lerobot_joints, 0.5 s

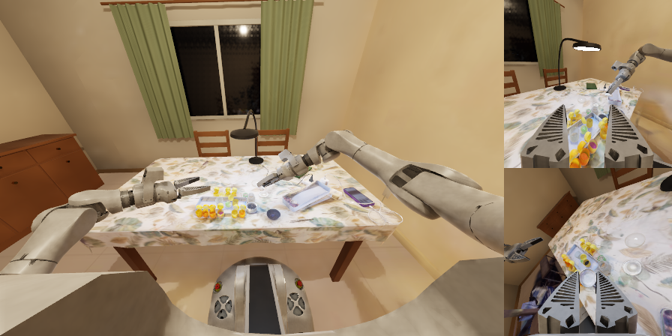R joints -31 -39 -43 -76 63 -69 36, 353 -32 160, 17 76 -62, 59 -58 -56, 40. L joints 97 39 -24 -108 -32 27 -60, 288 245 228, 63 -74 -24, -75 -66 6, 102. Base. Camera -235 24 594, 87 -1 -49, -2 -100 -2
{"right_j1.pos": -30.8, "right_j2.pos": -39.1, "right_j3.pos": -42.9, "right_j4.pos": -75.9, "right_j5.pos": 62.6, "right_j6.pos": -68.6, "right_j7.pos": 35.5, "right_grip.pos": 34, "left_j1.pos": 96.9, "left_j2.pos": 39.0, "left_j3.pos": -24.4, "left_j4.pos": -108.3, "left_j5.pos": -31.9, "left_j6.pos": 27.2, "left_j7.pos": -59.7, "left_grip.pos": 85, "forward.pos": 0.0, "left.pos": 0.0, "turn_left.pos": 0.0}

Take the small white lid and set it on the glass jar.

{"right_j1.pos": -34.9, "right_j2.pos": -42.8, "right_j3.pos": -42.3, "right_j4.pos": -70.4, "right_j5.pos": 78.1, "right_j6.pos": -68.3, "right_j7.pos": 38.9, "right_grip.pos": 30, "left_j1.pos": 96.2, "left_j2.pos": 36.1, "left_j3.pos": -18.0, "left_j4.pos": -105.7, "left_j5.pos": -35.2, "left_j6.pos": 18.7, "left_j7.pos": -60.7, "left_grip.pos": 74, "forward.pos": -0.2, "left.pos": 0.2, "turn_left.pos": 0.0}
